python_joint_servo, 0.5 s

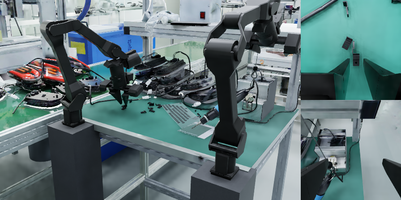R joints 0 69 75 -45 1 0, 350 -315 291, 78 -2 -62, -2 -100 0, 85. L joints -20 74 38 -39 -8 -28, 232 249 33, 28 5 -96, 14 -99 -1, 21. Camera -777 -592 489, 78 54 -32, 57 -82 0
right.servo_j([-0.005, 1.204, 1.311, -0.779, 0.010, 0.008])
right.gripper.move(0.085)
left.servo_j([-0.356, 1.296, 0.656, -0.681, -0.143, -0.481])
left.gripper.move(0.021)

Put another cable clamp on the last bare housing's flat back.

left.servo_j([-0.334, 1.352, 0.673, -0.686, -0.120, -0.467])
left.gripper.move(0.023)
